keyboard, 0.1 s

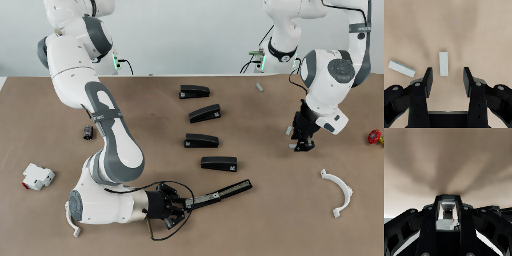R -4 876 334, 73 65 23, -31 0 95, 29. L 369 859 550, -3 100 0, 1 0 -100, 46. Camera 891, 1 81 58, 100 -2 0

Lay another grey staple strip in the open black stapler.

R> x29 L> x1
